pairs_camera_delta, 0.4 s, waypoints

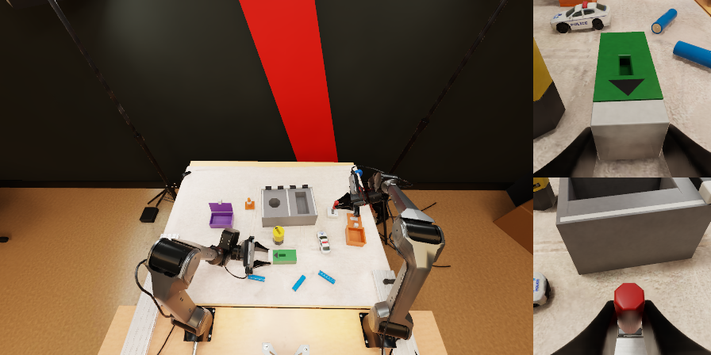R 310 118 916, -79 31 54, 12 -78 62, 16. L 3 318 841, 92 25 29, -1 77 -63, 44. Camera 876, -3 -63 -77

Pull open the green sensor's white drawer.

R: position x=+1 y=+8 z=+10 rotation rx=-0.1 ry=+0.0 rz=+0.0 grip=-16 | L: position x=+0 y=+0 z=+0 rotation rx=-0.1 ry=+0.0 rz=+0.0 grip=-44
